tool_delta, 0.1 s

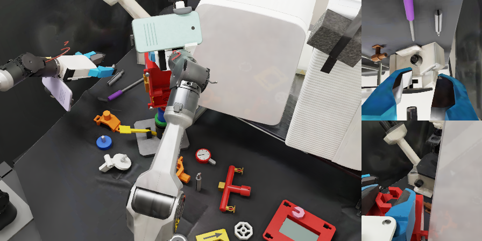R -42 756 854, -16 45 88, 98 -3 20, 43. L -234 975 1025, 56 57 60, -70 -6 71, 38. Camera 1119, 0 78 63, 100 0 0

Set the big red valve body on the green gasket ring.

R480485504505493503457 L500500500500500500501
